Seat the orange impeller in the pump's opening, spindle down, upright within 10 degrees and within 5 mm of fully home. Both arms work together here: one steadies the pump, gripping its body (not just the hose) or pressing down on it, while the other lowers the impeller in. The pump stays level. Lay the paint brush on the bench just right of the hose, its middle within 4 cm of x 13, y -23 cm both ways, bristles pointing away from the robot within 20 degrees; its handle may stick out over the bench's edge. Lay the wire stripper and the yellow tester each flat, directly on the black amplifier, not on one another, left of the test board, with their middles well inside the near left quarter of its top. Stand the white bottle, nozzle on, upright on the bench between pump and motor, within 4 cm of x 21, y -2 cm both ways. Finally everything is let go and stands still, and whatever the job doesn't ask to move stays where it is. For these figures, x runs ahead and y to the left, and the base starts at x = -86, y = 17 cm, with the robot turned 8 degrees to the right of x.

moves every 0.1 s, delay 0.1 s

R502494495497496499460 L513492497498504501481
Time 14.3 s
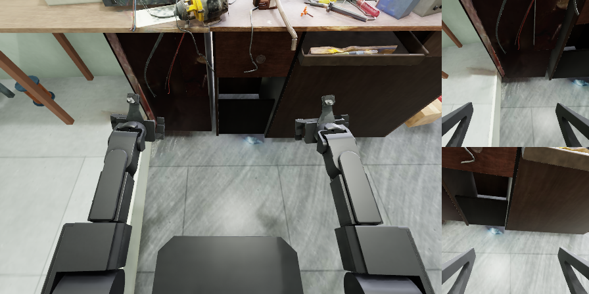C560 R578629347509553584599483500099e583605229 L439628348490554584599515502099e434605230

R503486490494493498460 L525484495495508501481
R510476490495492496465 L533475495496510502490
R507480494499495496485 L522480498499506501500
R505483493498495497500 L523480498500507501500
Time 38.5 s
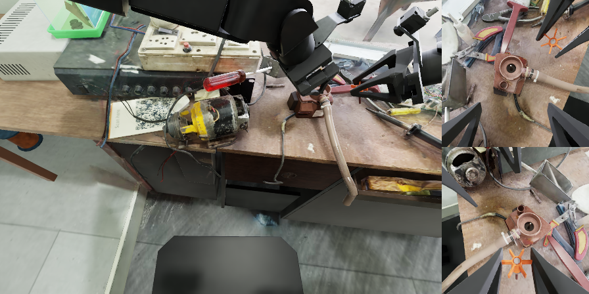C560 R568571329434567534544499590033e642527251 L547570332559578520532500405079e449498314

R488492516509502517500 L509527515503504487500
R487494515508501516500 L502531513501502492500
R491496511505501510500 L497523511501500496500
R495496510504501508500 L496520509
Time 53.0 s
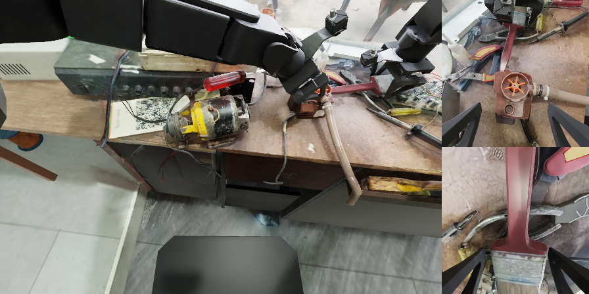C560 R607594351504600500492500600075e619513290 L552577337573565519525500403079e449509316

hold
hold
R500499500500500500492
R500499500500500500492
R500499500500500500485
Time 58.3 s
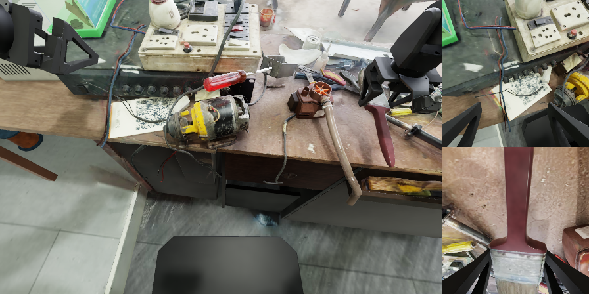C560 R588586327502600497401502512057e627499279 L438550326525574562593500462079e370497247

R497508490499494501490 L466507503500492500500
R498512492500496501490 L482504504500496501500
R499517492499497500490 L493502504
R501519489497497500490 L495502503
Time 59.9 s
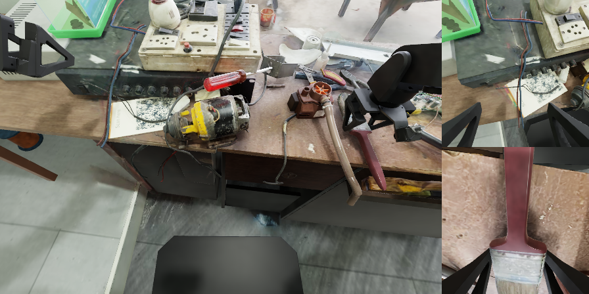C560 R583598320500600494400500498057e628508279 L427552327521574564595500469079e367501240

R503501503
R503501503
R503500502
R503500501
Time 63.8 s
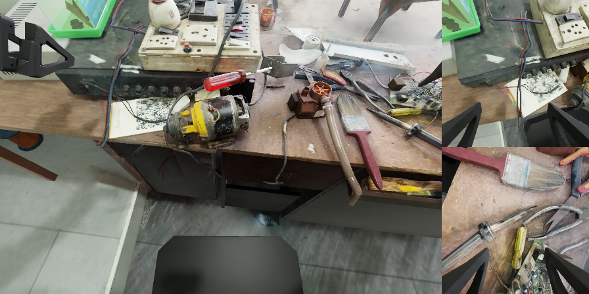C560 R618581330453589501478487597066e638510263 L427552327521574564595500469079e367501240

R503501507500506502500
R501501506499505503500
R500500507498507504500
R502501508498508504500
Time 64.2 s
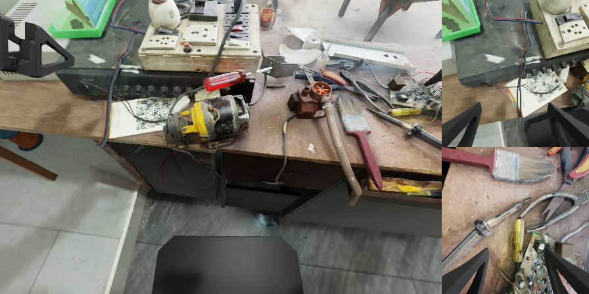C560 R621582331450587505490488599066e638511263 L427552327521574564595500469079e367501240

R501502509499507504500
R500502507499505503500
R498501505
R495499504e497495505
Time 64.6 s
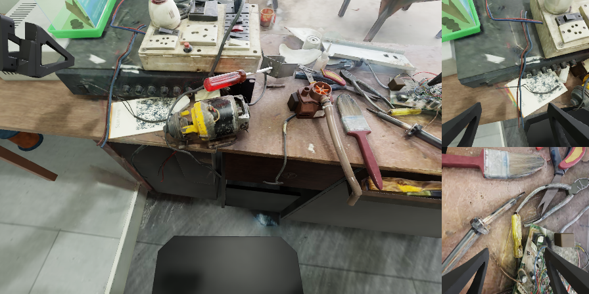C560 R623582332448585508499490599066e638513264 L427552327521574564595500469079e367501240

R493499504e497495505
R498499503
R497497505
R496497505
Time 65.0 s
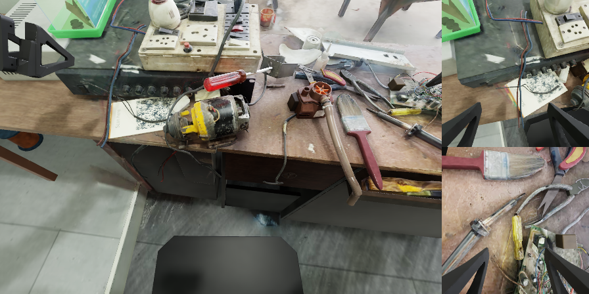C560 R622583332447584508499490600066e638512264 L427552327521574564595500469079e367501240

R498498503
hold
hold
hold
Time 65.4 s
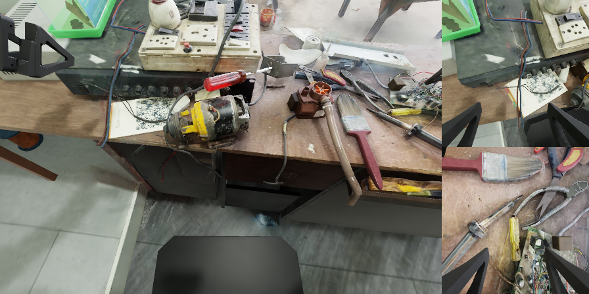C560 R622582333447584508499490599066e637512265 L427552327521574564595500469079e367501240

hold
hold
R496512500495497500492
R493522500490494499492
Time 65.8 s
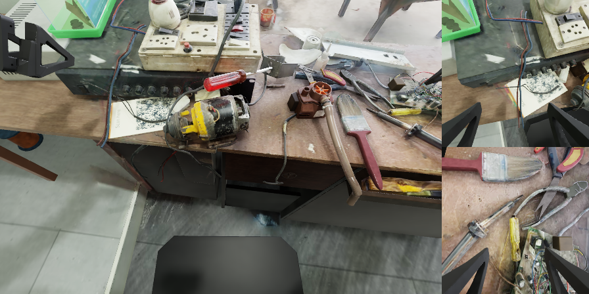C560 R622583333446584507498491600064e637512266 L427552327521574564595500469079e367501240

R494521501492495497485
R496515501497498499485
R500514499499501500485
R501518495498502499485
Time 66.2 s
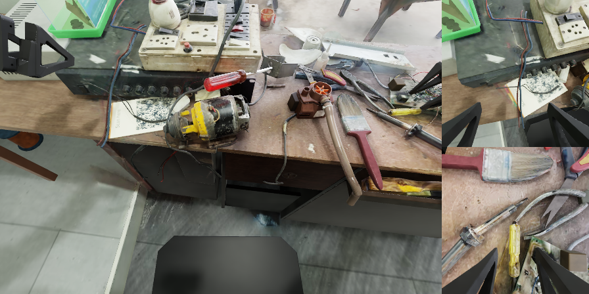C560 R619589335447585498492498600043e633513274 L427552327521574564595500469079e367501240

R496519495498500500489
R494513498e497503505
R495507500e497500505
R502508496
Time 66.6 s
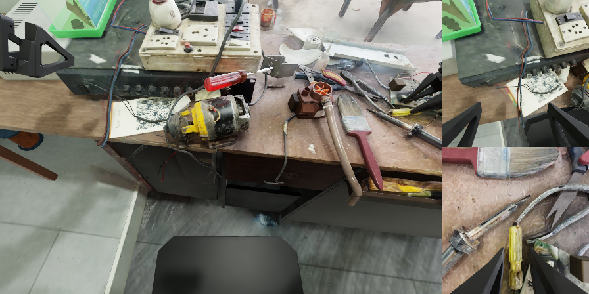C560 R617594334446584498493499600030e632515274 L427552327521574564595500469079e367501240

R501506500
R499508499
R497509499
R497510497
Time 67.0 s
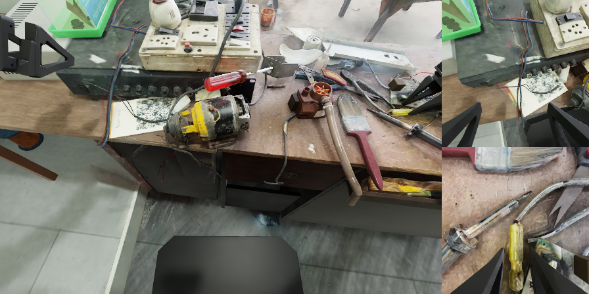C560 R618596334448585498493498600030e632515275 L427552327521574564595500469079e367501240

R498508496
R499504497
R498503498
R499503498
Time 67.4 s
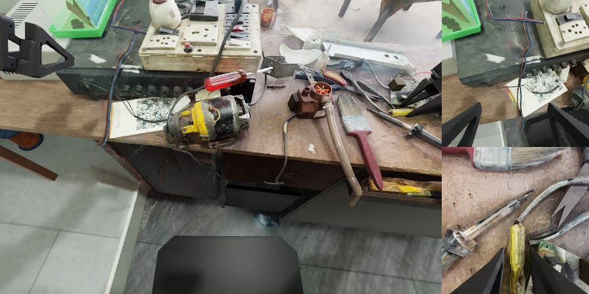C560 R618597333448585497493499600030e631516275 L427552327521574564595500469079e367501240

R498503498
R499503498
hold
hold
hold
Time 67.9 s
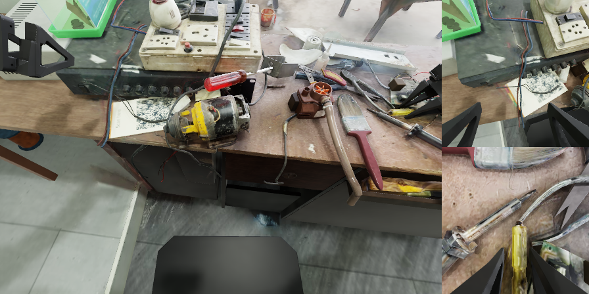C560 R617598333448585497493499600030e631517275 L427552327521574564595500469079e367501240

hold
R500500500500500500494
R500499500500500500494
R500499500500500500488
R500499500500500500488
R500500500500500500489
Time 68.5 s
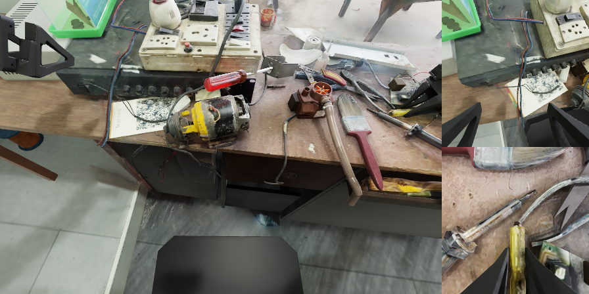C560 R617598333448585497493499600018e631517275 L427552327521574564595500469079e367501240

R500500500500500500491
R500499500500500500494
R500499500500500500494
R500499498500506500504
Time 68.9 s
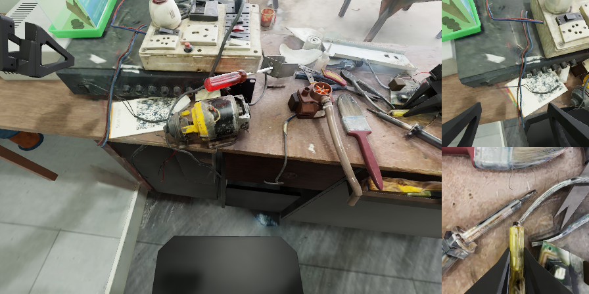C560 R617598333448585497493499600016e632517275 L427552327521574564595500469079e367501240

R500498497500511500500
R501495494500508501500
R502490492500505501500
R491473495500505501500
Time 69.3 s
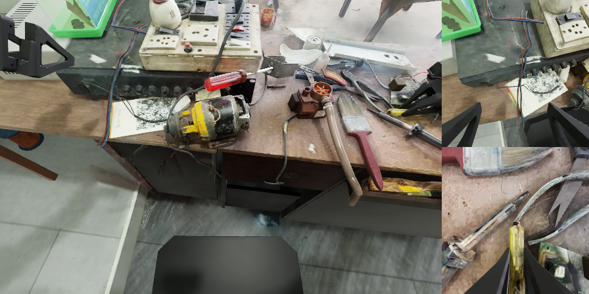C560 R616597333448585503505500600016e634518271 L427552327521574564595500469079e367501240

R483461495501505500500
R481458498504508500500
R481463496504512500500e513476472
R484470493504515498500e513473470
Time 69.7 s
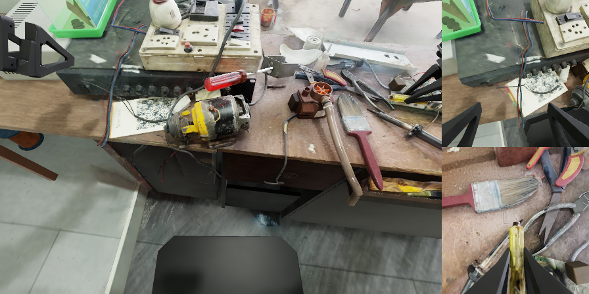C560 R608584334446583511518498598016e638516263 L427552327521574564595500469079e367501240

R480472488503516498500
R473476485502515499500
R468476484502513500500
R462476487502509501500
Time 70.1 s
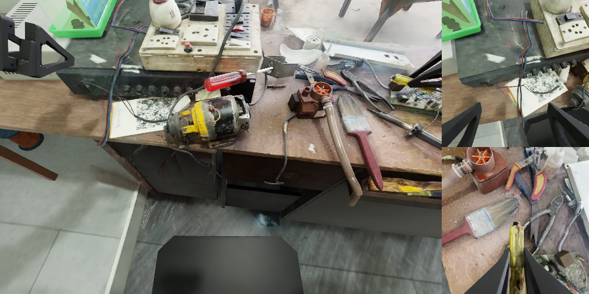C560 R601572335454583531547493588016e642509253 L427552327521574564595500469079e367501240

R461480487502506501500
R465484489502504501500
R465485488501503501500
R464485491500504502500
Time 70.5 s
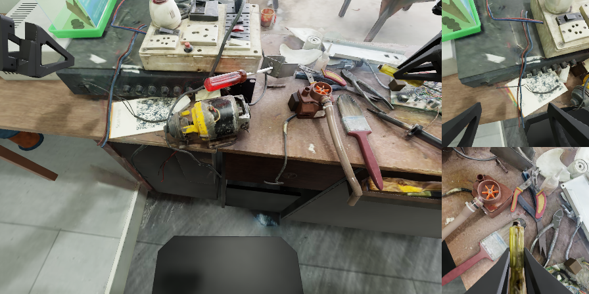C560 R588566333458582538558492581016e643507249 L427552327521574564595500469079e367501240

R459484491501502502500
R467487494
R462485494501498502500
R462485496501503502500
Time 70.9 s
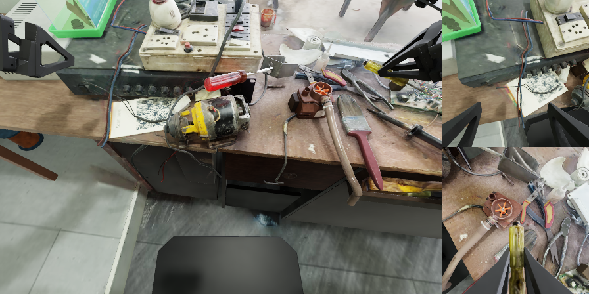C560 R578563331460582541565494576016e642507251 L427552327521574564595500469079e367501240

R454482494502501502500e494505519
R462486492e495506515
R463491491500499502500
R465493492499504502500
